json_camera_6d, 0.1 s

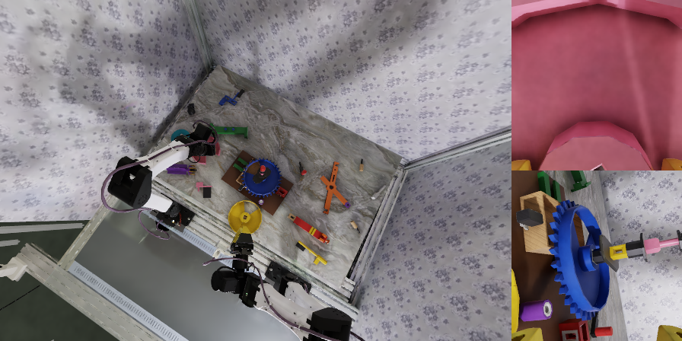R -50 231 754, 5 -91 42, 30 -39 -87, 49. L -252 -104 973, -2 -7 100, 100 -6 2, 55. Camera 942, 0 -23 -97
{"right": {"position": [-0.050, 0.231, 0.754], "rotation": [-0.951, -0.172, -0.256, 0.304, -0.388, -0.870], "gripper": 0.049}, "left": {"position": [-0.252, -0.104, 0.973], "rotation": [-0.055, -0.996, -0.066, 0.998, -0.056, 0.018], "gripper": 0.055}}

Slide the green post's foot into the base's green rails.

{"right": {"position": [-0.050, 0.231, 0.754], "rotation": [-0.951, -0.172, -0.256, 0.305, -0.388, -0.870], "gripper": 0.049}, "left": {"position": [-0.251, -0.105, 0.967], "rotation": [-0.055, -0.996, -0.067, 0.998, -0.057, 0.018], "gripper": 0.061}}
